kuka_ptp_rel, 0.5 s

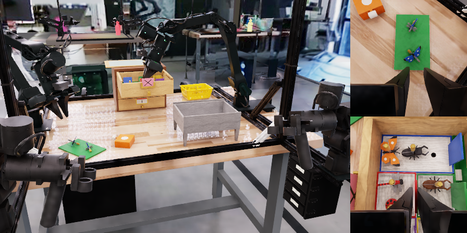R joints -3 106 94 -50 -2 -3, 27 -3 180, 0 47 -88, 100 -1 0, 3. L joints -50 47 35 -49 -1 0, -157 327 113, -35 -30 -89, -65 76 0, 18. Camera -1255 228 503, 90 -26 -36, -27 -96 0

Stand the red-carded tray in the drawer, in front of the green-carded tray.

R: PTP_REL {A1 0.08, A2 -0.03, A3 -0.79, A4 0.82, A5 0.15, A6 0.34}
R: GRIP(0.0)
L: GRIP(17.5)
